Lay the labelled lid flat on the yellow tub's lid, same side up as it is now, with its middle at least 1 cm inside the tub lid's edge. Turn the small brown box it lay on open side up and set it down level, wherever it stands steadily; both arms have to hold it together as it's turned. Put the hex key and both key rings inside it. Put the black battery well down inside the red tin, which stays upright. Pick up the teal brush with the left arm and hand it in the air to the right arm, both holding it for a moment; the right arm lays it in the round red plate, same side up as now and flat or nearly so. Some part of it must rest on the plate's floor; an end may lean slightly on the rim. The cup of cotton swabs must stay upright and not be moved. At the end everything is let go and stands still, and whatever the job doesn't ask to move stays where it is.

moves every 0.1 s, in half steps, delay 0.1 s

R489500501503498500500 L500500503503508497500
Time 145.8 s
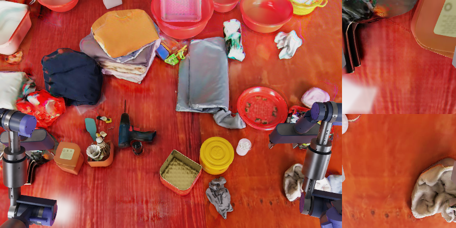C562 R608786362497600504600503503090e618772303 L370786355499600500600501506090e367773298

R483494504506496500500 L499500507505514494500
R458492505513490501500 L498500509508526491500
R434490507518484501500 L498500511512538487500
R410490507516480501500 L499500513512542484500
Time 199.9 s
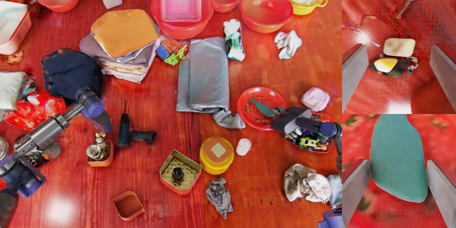C562 R611816416458569559582501558047e662760284 L419817393501600500582499443051e362747328

R500516500 L499522499
R500510500 L500514500
R500504500 L500512500e511508497
L500508500e508508497
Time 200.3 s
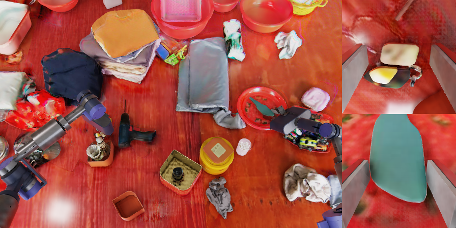C562 R611817417457568559582501558047e661761284 L419821393501600500582499443051e363748327

hold
hold
hold
R500502500500500497516 L500500500499500501495
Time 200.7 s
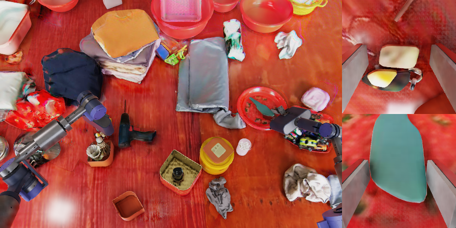C562 R611817417457568559582501558047e661761284 L419822393501600500582499443051e363749327

R500500500501500499516 L500500500499500501495
R500500500500500500506 L500500500500500500490
L500500500500500500490
L500498500500500500490
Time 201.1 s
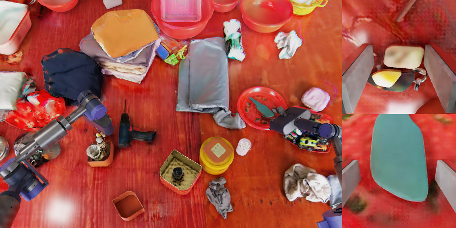C562 R611818417458569559582500558063e661761284 L419822394500600500582500443039e364749327

L500500500500500500490
L500500500500500500490
L500500500500500500490
L500500500500500500495
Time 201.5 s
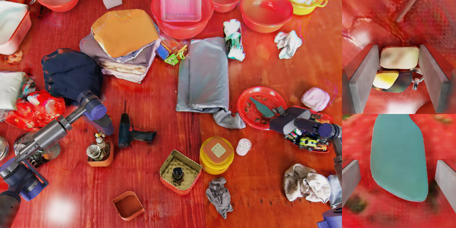C562 R611818417458569559582500558063e661761284 L419822394500600500582500443033e364749327

L500500500500500500495
L500500500500500500495
L500500500500500500505
L500492500
L500482500
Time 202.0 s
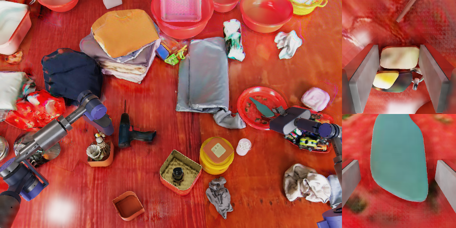C562 R611818417458569559582500558063e661761284 L419821393500600499582499443033e363749327

L500462500
L500444500
L500436503
L500436503
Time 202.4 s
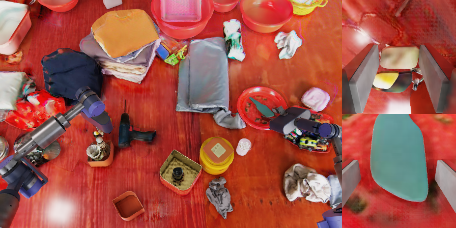C562 R611818417458569559582500558063e661761284 L419811393500600499582499442033e363746329

L501456501
L500472500
L500488500
hold
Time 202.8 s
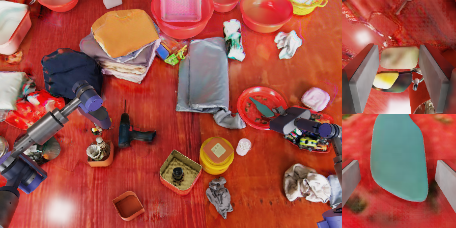C562 R611818417458569559582500558063e661761284 L419805393500600499582500442033e362744331

hold
hold
R503492494 L500486500
R505482488 L499472501
R512468481 L501452496
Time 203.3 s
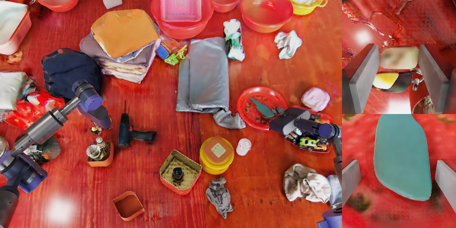C562 R610817415458569559581501558063e662760283 L419802393500600499582500442033e362743331

R519458476 L505438488
R520448475 L522448455500492500500
R520442475 L535462423500488500500
R520424475 L542480400500486500500
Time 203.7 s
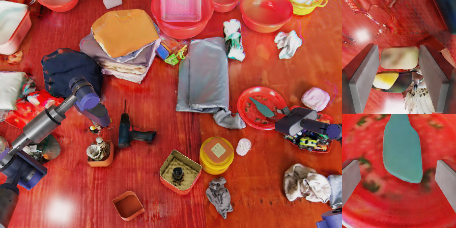C562 R614807410458569559582500558063e669755279 L423791384500600500585500447033e363744331

R521408474 L547490392500484500500
R520414478 L549496387500486500500e536556460
R516426479e524474489 L549494387500486500500e548558457
R511450485e511486491 L550498386500484500500
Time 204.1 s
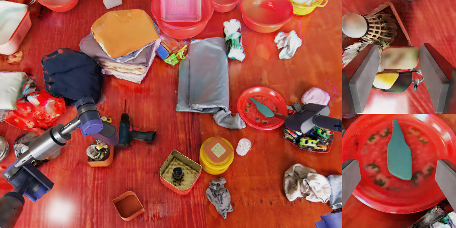C562 R618789406458569559582501558063e676748277 L433788361500600500591500459033e369754324

R507470493 L550502389500486500500
R504486496 L551508384499488499500
R501496499 L551514387499488499500
L550520386500488500500e562554429
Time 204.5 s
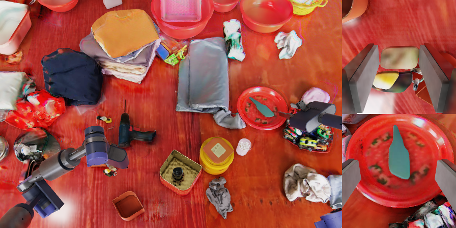C562 R619785405458569559582500558063e678746276 L443790337500600500595500469033e380764313

L549526387500490500500e563552419
L546526396497492500500
L541524407499492501500
L528518436
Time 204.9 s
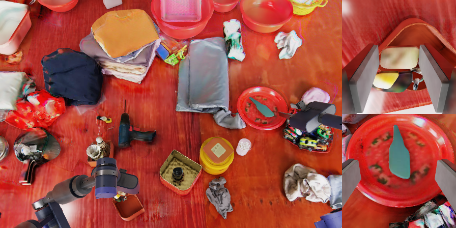C562 R619785405458569559582500558063e678746276 L453795316499600499597500477033e389772301

L516510458499498501500
L506504481e517508478
L503502494e511506485
hold
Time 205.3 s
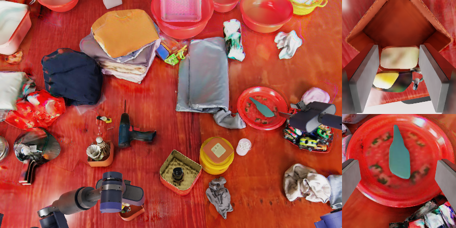C562 R619785405458569559582500558063e678746276 L455796310499600499597501478033e393774295

hold
hold
L501512501500500500490
L501524501
L500542500
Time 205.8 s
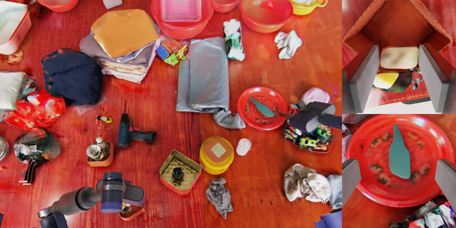C562 R619785405458569559582500558063e678746276 L455798311499600499597501478033e391775294

L499558501
L497560500e476514464
L497556500e483514463
L500542497
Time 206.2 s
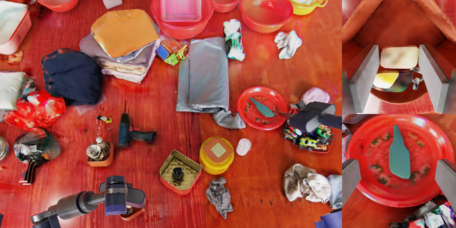C562 R619785405458569559582500558063e678746276 L455810311499600499597501477033e386776290

L499530499
L500516500500500500514
L500508500500500500507
Le506504487
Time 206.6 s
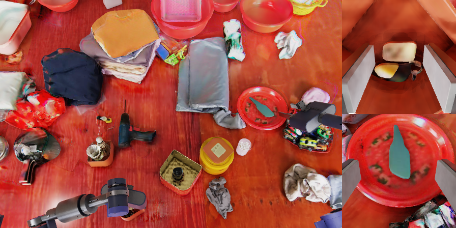C562 R619785405458569559582500558063e678746276 L455814311499600499597501478041e385777287

Le506504487
hold
hold
hold
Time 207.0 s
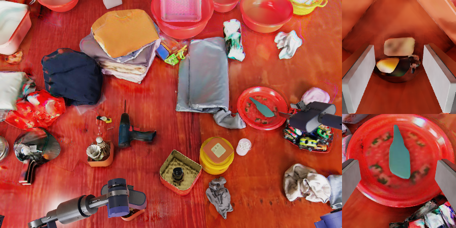C562 R619785405458569559582500558063e678746276 L455814311499600499597501478040e386778286

L499486501
L500472500
L500444503
L499420504
L491426527500512497500e537488528
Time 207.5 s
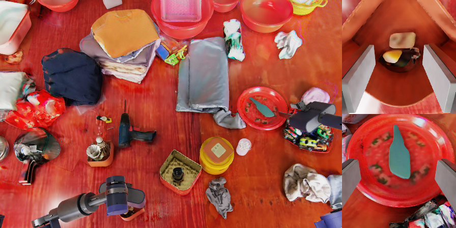C562 R619785405458569559582500558063e678746276 L454804311498600499597501478040e389776290

L484442547501524496500e513484539
L472460578504534493500
L465472598505544491500
L456474611507548493500
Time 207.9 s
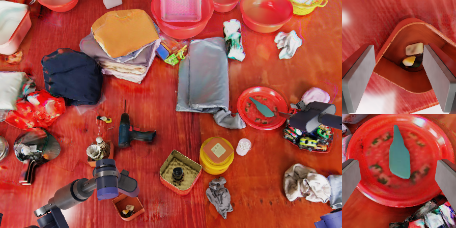C562 R619785405458569559582500558063e678746276 L449794326504600501588497453040e386772300

L456474614507550493500
L454476615505548491500e442460555
L454478615505548491500e446460548
L456486614505548491500
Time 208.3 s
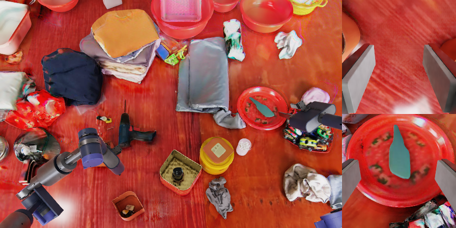C562 R619785405458569559582500558063e678746276 L440790350510599502563495422040e372763314

L453492617505546494500
L453498617505546494500
L454502615505546491500
L453506614505544491500
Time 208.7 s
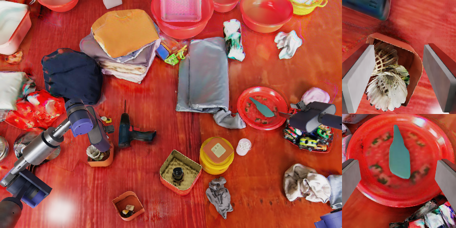C562 R619785405458569559582500558063e678746276 L431789374517599501529496404040e362753323

L454506613504544493500
L456510614504542493500e501456541
L456516614504540493500e512454541
L462522598503530494500
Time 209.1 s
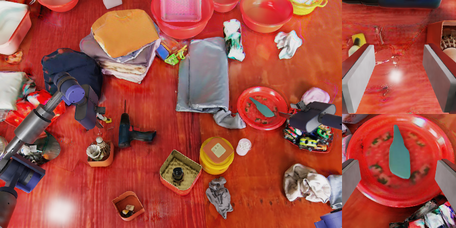C562 R619785405458569559582500558063e678746276 L422792395521598498500498400040e359744330

L469522585501522496500
L481516556503516497500
L489508536501508499500
L495506514
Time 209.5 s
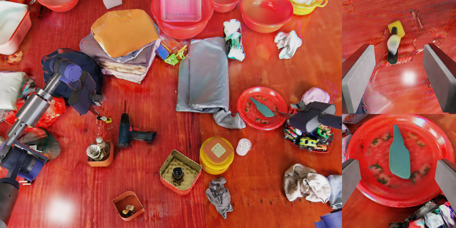C562 R619785405458569559582500558063e678746276 L416796411523597495483499401040e363737336

L499502504
hold
hold
L503510500502500504500
L506520500503502508500
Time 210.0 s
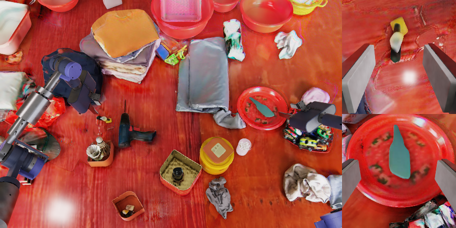C562 R619785405458569559582500558063e678746276 L416797412523597496483499401040e365736337

L506544500502504518500
L507562501504504528500
L510570501505504527500
L508572500504504522500
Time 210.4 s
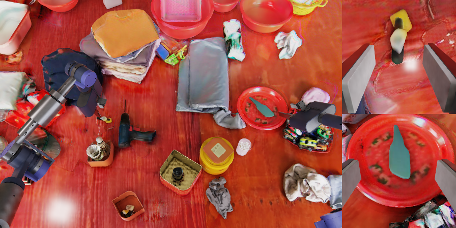C562 R619785405458569559582500558063e678746276 L418808412507600499480500402040e370738337

L507560498502502513500
L504552498
L499536499
L499522499
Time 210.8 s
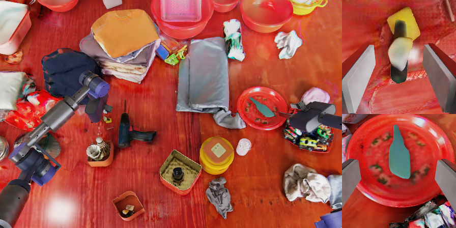C562 R619785405458569559582500558063e678746276 L418819412501600499480499402040e375740337

L500514500
L500512500
L500508500
hold
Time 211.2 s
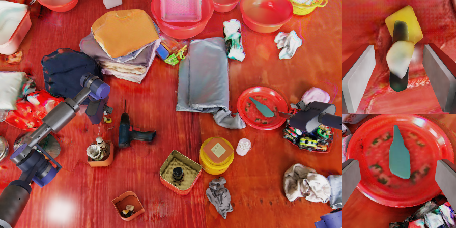C562 R619785405458569559582500558063e678746276 L419821412501600499480500402040e376741336

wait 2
L499502499
L500504500
L500502500500500500495
L500500500500500500495
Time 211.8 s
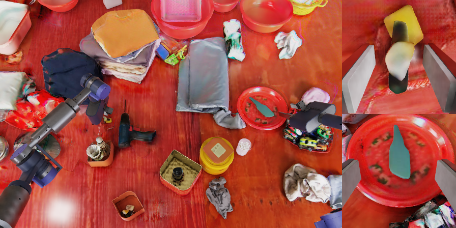C562 R619785405458569559582500558063e678746276 L419822412501600499480500402038e376741336

L500500500500500500490
L500500500500500500490
L500500500500500500490
L500500500500500500490
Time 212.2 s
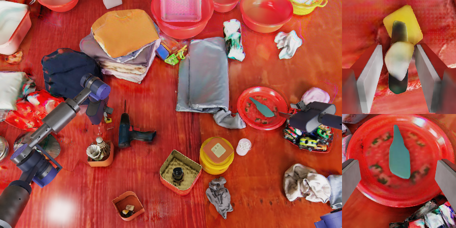C562 R619785405458569559582500558063e678746276 L419822412501600499480500402024e376741336

L500500500500500500490
L500500500500500500495
L500500500500500500495
L500500500500500500495
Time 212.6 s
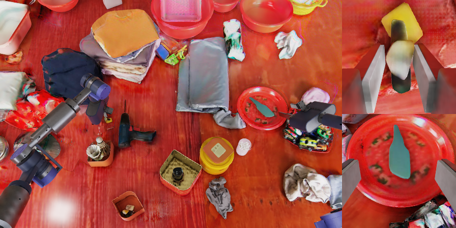C562 R619785404458569559582500558063e678746276 L419822412501600499480500402023e376741336

L500500500500500500505
L500492500
L500482500
L500462500
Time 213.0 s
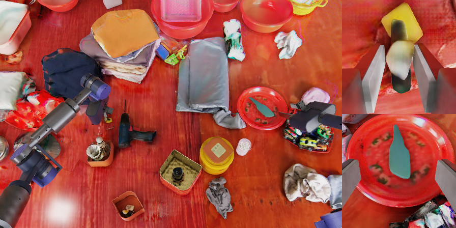C562 R619785404458569559582500558063e678746276 L419821412500600499480499402023e376740337

L500444500
L501438501
L499438501
L499454501
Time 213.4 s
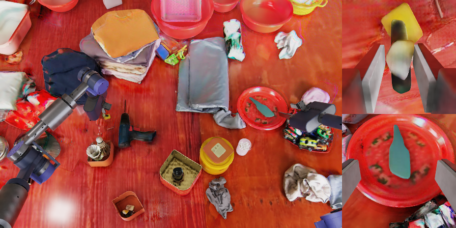C562 R619785404458569559582500558063e678746276 L418809412500600499480499402023e374738338

L499472501
L501486501
L500496500
hold
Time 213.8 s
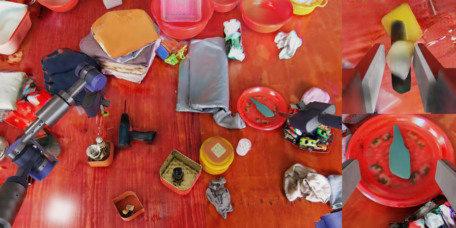C562 R619785404458569559582500558063e678746276 L418805412500600500480500402023e373736339

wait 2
L503488500
L500476500
L501454496
L502440491
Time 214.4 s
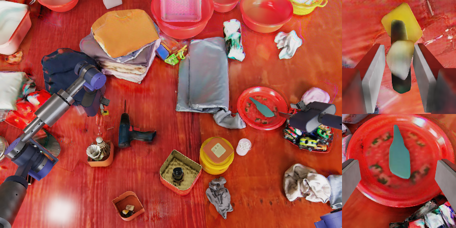C562 R619785404458569559582500558063e678746276 L418800411500600499480499402023e372735339

L514446464
L524460435
L531480409
L538492396
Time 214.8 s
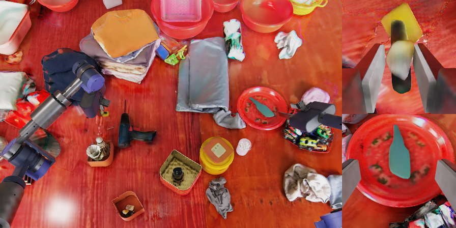C562 R619785404458569559582500558063e678746276 L423790400501600500480500402023e370738337

L539496389
L537496391
L539496389e515552462
L539496389e524550462
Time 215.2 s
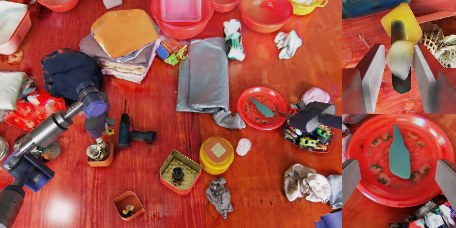C562 R619785404458569559582500558063e678746276 L431789376500600500480500402023e369747330

L540498388500504500500
L539500392
L540506391
L540510391
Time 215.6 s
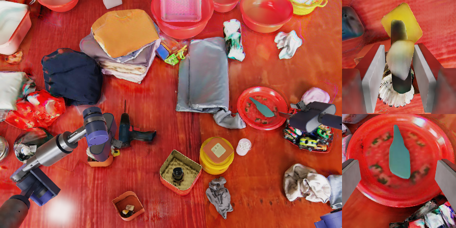C562 R619785404458569559582500558063e678746276 L440788353500600500479500402023e374757322

L540514388
L539518389e547550443
L540522391e549550434
L540522391
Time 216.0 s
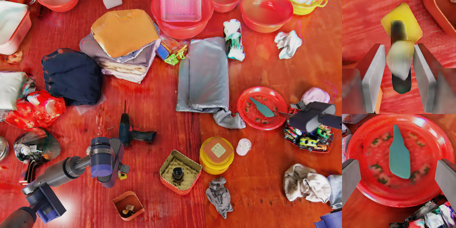C562 R619785404458569559582500558063e678746276 L448792330500600500479500402023e382765311

L535520399497502500500
L533520411
L523514439497502503500
L512508463e531516466
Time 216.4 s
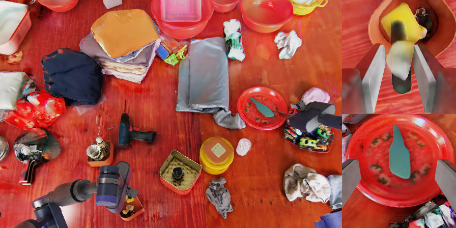C562 R619785404458569559582500558063e678746276 L454796312499600498478498403023e389771302

L506502484e520512475
L503502494
hold
hold
